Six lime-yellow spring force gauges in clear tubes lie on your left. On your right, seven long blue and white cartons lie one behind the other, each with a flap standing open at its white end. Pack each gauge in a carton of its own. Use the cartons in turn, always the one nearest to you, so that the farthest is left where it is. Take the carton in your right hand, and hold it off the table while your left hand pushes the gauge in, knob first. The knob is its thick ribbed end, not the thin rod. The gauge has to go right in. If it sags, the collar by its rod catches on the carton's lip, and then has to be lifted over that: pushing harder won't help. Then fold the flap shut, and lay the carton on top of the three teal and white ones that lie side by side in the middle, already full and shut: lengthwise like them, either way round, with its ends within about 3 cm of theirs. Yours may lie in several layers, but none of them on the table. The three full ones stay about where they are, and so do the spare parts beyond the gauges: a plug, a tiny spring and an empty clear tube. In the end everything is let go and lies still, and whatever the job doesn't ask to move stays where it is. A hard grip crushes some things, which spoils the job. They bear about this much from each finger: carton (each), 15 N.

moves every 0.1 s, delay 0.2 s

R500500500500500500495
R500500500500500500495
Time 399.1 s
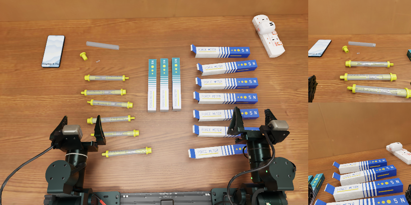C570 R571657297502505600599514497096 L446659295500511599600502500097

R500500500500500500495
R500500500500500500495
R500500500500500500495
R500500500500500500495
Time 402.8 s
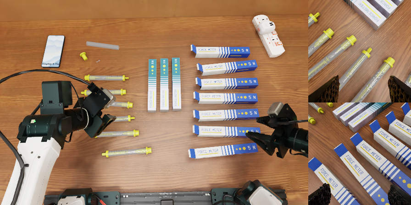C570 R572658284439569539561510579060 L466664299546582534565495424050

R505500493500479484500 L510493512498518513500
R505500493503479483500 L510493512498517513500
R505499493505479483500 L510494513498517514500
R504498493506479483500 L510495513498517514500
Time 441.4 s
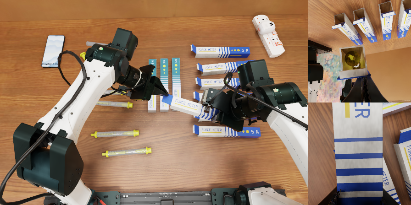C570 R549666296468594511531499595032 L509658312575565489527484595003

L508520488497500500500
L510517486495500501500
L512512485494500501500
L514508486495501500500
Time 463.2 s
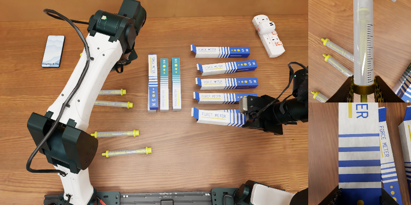C570 R570665292453588505513501599032 L467653337473591531590513541021

R489494500 L493490488499527503490
R489495500502503500500 L493490488499527503490
R490495500502503500500 L493489488500527503490
R490494500501503500500 L494489488500527502490
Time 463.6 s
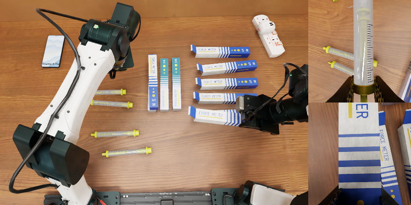C570 R568665292453588505514501599032 L466653335478591534597516519021

R489494501501503500500 L494490488500527502490
R489495501502503500500 L495491488500527503490
R490495500502503500500 L495491488501527503490
R490494500501503500500 L496491488501527503490
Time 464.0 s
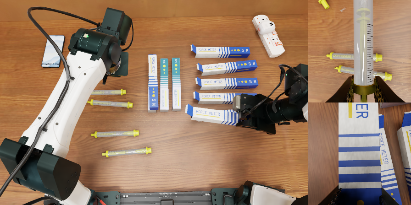C570 R566665293453588506516501599032 L465653332484592537598519494021

R490494500502503500500 L496491488502527502490
R489494501502503501500 L496491489502527502490
R489494500502503501500 L497492488502527502490
R489495500 L497492488502528502490
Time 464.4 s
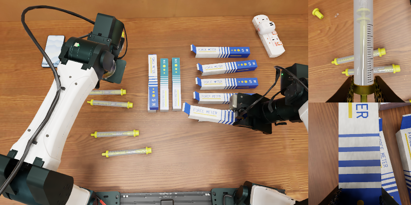C570 R564665293454588508519501598032 L465652329491591539593522470021

R490495500 L498493488502528502490
R490494500501503500500 L498492488503528502490
R489494500502503500500 L499493488503528502490
R489494500502503500500 L499493488504528501490
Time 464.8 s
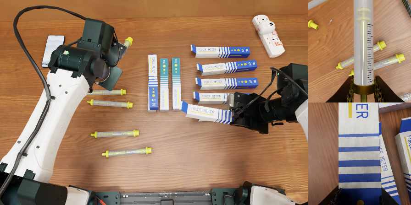C570 R561665294453588508520502598032 L464652325499592540580524445021

R490495499501503500500 L499493489504528501490
R491495500501503500500 L500493488504528501490
R491495500501503500500 L501493488504528501490
R491495500502503500500 L501493488505528501490
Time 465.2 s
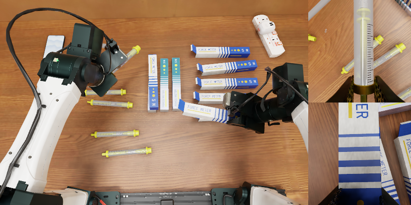C570 R559665294453588509522502597032 L463652322506592539566526429021

R490495499502503500500 L501493488505528500490
R491495499502503500500 L501493488505529500490
R491495499 L502493488505529500490
R491495500 L502493487505529500490
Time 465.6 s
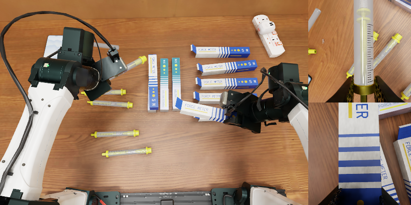C570 R556665295453588511525501597032 L462652319515591538543528414021

R491495500501503500500 L502494485505529499490
R491495500501503500500 L502494485505529499490
R492495499501503500500 L503494484505529499490
R492495499502503500500 L504494485506529499490
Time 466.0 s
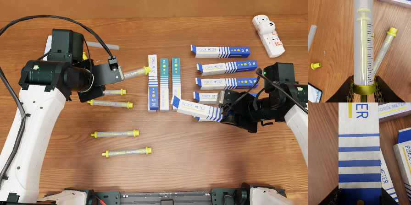C570 R554665295453588511526502596032 L461652317522591535522530407021

R492495499502503499500 L504494486506529498490
R491494499502503499500 L503494486506529498490
R492495500502503499500 L507496489505525498490
R493496500501503499500 L512498494504521498490
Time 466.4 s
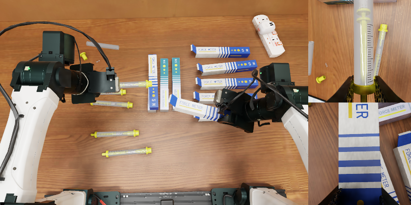C570 R552665295453587512528502596032 L460652313530591529495531405021

R495496499501503499500 L516501497502513498490
R496496499502503499500 L517504499500508498490
R497496499502502498500 L516504499499505499490
R497496499502502498500 L514503500499503499490
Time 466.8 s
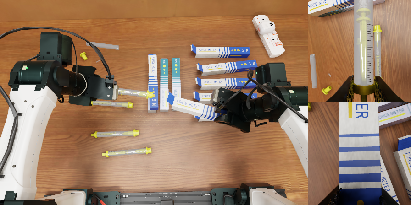C570 R550665296453587513530502595032 L462653312532591525484532407021

R498496499 L511501501
R498496499502501498500 L509501501
R498496499 L509500502501499499490
R498495499503501499500 L509502502500499500490
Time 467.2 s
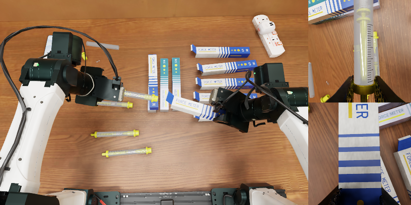C570 R550665296453587513531503595032 L465655312533592522481529406021

R499495500503501499500 L507502501
R499495499 L505500501
R499495499 L503497501
R499495499 L503496501
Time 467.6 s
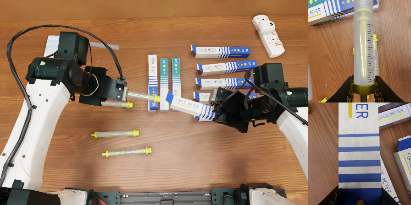C570 R549665296453587514532502595032 L467657312531593521481527406021

R499496499 L503496501
L503496501
L503496501
L503497500
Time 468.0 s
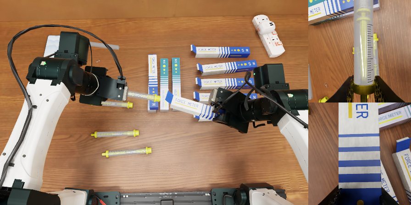C570 R549663295454587516532500595032 L467657313531593521482528406021

L502497499
L502497499
L501497499
L501497499
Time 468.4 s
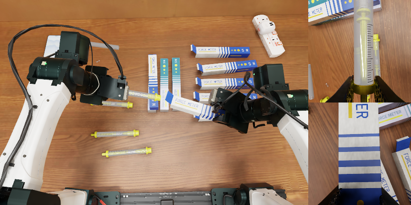C570 R549664295454588516532500595032 L467657313532592522482529406021

L501497499
L501498499
hold
hold
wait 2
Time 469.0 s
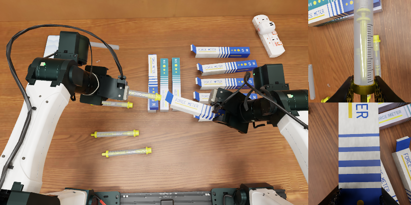C570 R549664295454588516532500595032 L467656313532592523482530406021

L503501499
L505502498499500501490
L508502497
L508502497
L506503497499499502490
L505503497498498503490
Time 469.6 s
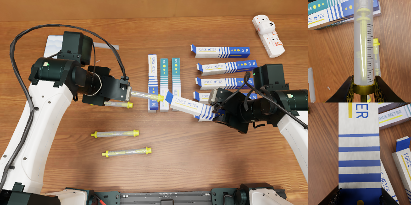C570 R549664295454588516532500595032 L470656312533592522481529406021

L504504497498498503490
L503504498498497504490
L503504498498497504490
L502504498499497504490
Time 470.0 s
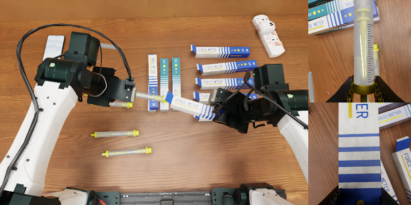C570 R549664295454588516532500595032 L473656311533592521481528406021

L502504498499497504490
L502504498498497503490
L502504498498498503490
L502504498499498503490
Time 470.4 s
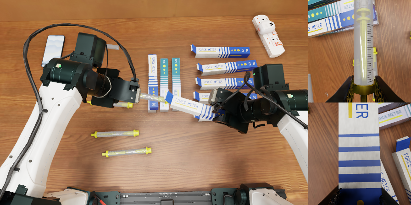C570 R549664295454588516532500595032 L476656310532592520481527406021

L502503498499498503490
L502504498498496504490
L502505498498494506490
L501505498498493506490
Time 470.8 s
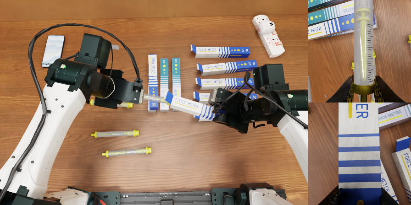C570 R549664295454588516532500595032 L478656309531593520482526405021

L501504498498492506490
L500504499499493505490
L501504499499494504490
L500504499499495504490
